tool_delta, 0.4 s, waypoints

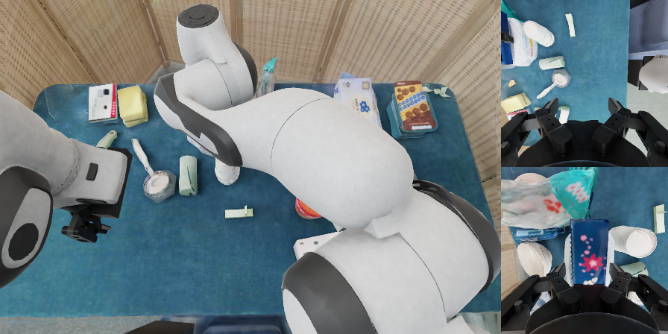R -82 689 409, 0 100 -1, -15 -1 -99, 76. L -244 517 135, -1 100 4, -8 4 -100, 85. Camera 830, 1 93 37, 100 -1 0

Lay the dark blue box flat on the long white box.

R500500500500500500440
